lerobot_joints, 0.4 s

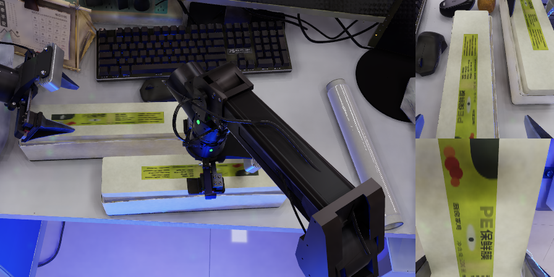R joints 30 125 115 -77 -2 118, 370 -76 90, 0 6 -100, -100 -3 0, 70. L joints -2 133 125 -75 55 84, 471 150 144, 1 -82 -58, -100 -2 2, 85. Camera 9 -11 848, 49 -10 -87, -5 -100 8
{"right_j1.pos": 30.3, "right_j2.pos": 124.7, "right_j3.pos": 114.7, "right_j4.pos": -77.1, "right_j5.pos": -2.1, "right_j6.pos": 117.6, "right_grip.pos": 82, "left_j1.pos": -1.6, "left_j2.pos": 133.4, "left_j3.pos": 124.5, "left_j4.pos": -74.6, "left_j5.pos": 54.5, "left_j6.pos": 83.8, "left_grip.pos": 99}

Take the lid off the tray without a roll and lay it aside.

{"right_j1.pos": 30.2, "right_j2.pos": 125.8, "right_j3.pos": 125.5, "right_j4.pos": -87.3, "right_j5.pos": -2.2, "right_j6.pos": 117.6, "right_grip.pos": 34, "left_j1.pos": -1.6, "left_j2.pos": 133.4, "left_j3.pos": 124.5, "left_j4.pos": -74.6, "left_j5.pos": 54.5, "left_j6.pos": 83.8, "left_grip.pos": 100}
